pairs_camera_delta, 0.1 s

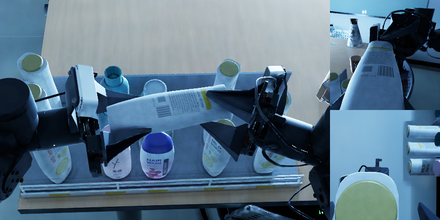R 72 4 640, -93 -32 18, -2 53 85, 80. L -38 8 623, 97 -17 15, 22 82 -52, 51. Camera 872, 4 -52 -85

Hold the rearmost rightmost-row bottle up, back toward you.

R: position x=+4 y=-1 z=+4 rotation rx=-0.2 ry=+0.9 rz=+2.4 grip=+1 | L: position x=+2 y=+2 z=-4 rotation rx=-33.7 ry=+7.2 rz=-3.0 grip=-40
